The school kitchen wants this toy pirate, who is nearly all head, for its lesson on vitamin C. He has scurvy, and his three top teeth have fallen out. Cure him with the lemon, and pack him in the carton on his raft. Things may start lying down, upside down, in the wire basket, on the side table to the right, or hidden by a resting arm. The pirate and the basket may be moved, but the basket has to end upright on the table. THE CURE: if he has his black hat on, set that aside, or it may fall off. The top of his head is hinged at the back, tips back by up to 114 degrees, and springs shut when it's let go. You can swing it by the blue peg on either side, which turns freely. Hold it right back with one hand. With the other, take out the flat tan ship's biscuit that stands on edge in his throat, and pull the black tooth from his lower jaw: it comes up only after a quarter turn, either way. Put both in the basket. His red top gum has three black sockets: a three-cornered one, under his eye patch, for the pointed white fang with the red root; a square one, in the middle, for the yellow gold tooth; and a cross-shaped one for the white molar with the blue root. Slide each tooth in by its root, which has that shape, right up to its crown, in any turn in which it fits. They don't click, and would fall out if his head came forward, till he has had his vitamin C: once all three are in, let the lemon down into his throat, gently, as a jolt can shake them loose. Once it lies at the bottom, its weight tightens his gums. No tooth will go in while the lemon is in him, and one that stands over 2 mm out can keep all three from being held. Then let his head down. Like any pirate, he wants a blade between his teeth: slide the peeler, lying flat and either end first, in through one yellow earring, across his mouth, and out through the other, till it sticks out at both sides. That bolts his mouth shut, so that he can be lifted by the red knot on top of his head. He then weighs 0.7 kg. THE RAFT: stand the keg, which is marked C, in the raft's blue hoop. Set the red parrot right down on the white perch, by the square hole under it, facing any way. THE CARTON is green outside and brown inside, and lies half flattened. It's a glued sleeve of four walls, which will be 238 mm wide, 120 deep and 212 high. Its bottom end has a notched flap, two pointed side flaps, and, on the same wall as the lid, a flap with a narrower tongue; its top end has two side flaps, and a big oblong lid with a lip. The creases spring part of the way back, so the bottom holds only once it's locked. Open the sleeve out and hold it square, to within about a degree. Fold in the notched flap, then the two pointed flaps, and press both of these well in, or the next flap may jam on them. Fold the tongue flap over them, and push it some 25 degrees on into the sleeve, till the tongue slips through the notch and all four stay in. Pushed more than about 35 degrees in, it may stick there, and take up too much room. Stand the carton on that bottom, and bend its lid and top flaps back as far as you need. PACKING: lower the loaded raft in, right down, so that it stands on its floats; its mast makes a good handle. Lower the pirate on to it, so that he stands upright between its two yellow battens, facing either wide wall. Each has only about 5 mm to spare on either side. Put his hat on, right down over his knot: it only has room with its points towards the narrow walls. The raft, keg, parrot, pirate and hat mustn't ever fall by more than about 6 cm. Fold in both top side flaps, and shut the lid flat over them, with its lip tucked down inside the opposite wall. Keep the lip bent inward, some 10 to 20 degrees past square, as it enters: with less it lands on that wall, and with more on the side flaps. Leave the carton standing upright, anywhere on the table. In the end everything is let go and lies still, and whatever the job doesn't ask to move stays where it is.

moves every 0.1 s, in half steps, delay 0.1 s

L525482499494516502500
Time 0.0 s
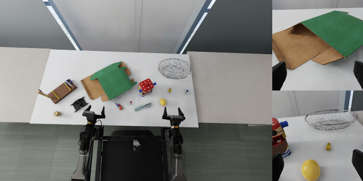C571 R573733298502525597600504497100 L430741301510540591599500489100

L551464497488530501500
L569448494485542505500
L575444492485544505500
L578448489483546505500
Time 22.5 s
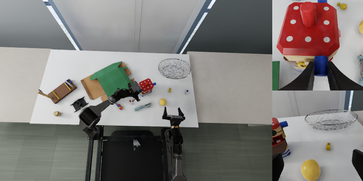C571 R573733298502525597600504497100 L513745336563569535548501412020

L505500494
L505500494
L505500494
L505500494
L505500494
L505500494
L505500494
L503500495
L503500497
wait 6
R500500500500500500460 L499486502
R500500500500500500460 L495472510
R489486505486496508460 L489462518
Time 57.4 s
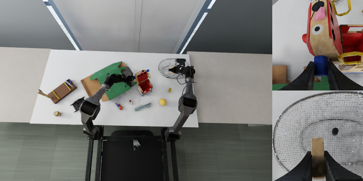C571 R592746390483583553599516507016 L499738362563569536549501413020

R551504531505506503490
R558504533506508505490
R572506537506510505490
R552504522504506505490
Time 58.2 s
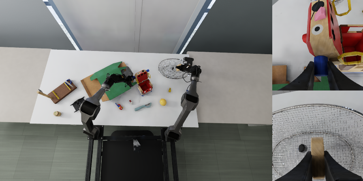C571 R609753398485581557598519498016 L499738362563569536549501413020

R523510506
R509510503
R501508504
R501508504
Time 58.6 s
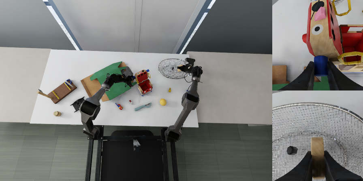C571 R611756398485581557598520498016 L499738362563569536549501413020

R503510503504500501490
R503512503
R505512503
R505506503
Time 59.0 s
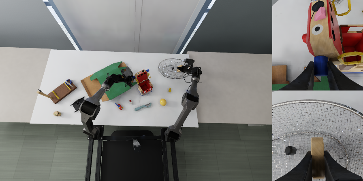C571 R611758398484580558598520499016 L499738362563569536549501413020

R504506499
R504506499
R503506497498500501522
R503506497498500499522
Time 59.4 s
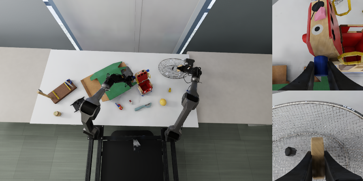C571 R611758399484579559598520499019 L499738362563569536549501413020

R503506497498500501517
R503502497
R503498497
R503498497
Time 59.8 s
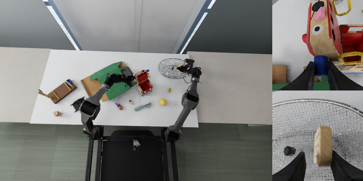C571 R611759399484580558598521498036 L499738362563569536549501413020

R503498497
R503498497
R503498497
R503498497
R504498499
R504498499
R504496499
R502496499
R502496499
R502496499
R502496499
R502496499
R502496499
R502496499
R500496500
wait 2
R501474477499502498500
R503450455
R493456435497512497500
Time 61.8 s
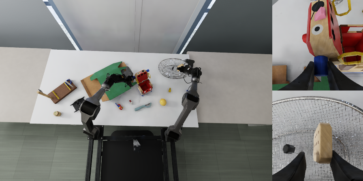C571 R611758395484581557598522497036 L499738362563569536549501413020

R483466428498522492500
R476484434498526492500
R467492437501526489500
R460494435507524488500
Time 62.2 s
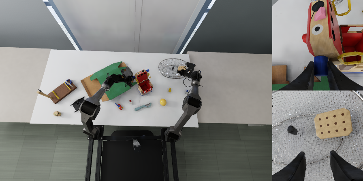C571 R607755381495583555597517483036 L499738362563569536549501413020

R460492435509524487500
R460492435513520488500
R462492434517516487500
R462492434519514486500
